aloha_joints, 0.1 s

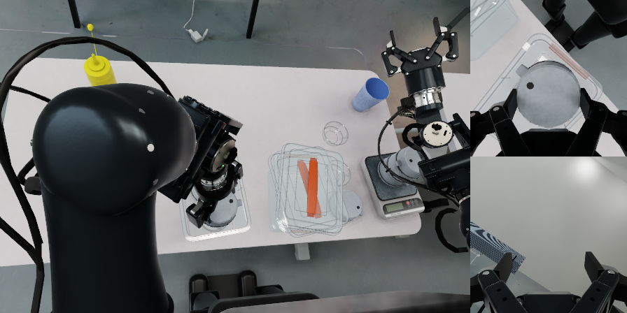R joints 44 -19 56 37 13 29 12, 644 -342 361, 96 13 24, -3 -82 57, 87. L joints -115 5 55 -92 -62 -11 31, 272 108 177, -17 -20 -97, -74 67 -1, 82. Camera 138 200 851, 34 -18 -92, -7 -98 17
[-2.008, 0.079, 0.968, -1.606, -1.078, -0.194, 0.534, 0.94, 0.775, -0.335, 0.984, 0.654, 0.224, 0.498, 0.210, 1.00]

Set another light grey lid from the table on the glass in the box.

[-2.003, 0.062, 0.958, -1.598, -1.090, -0.182, 0.535, 0.82, 0.775, -0.335, 0.984, 0.654, 0.224, 0.498, 0.210, 1.00]
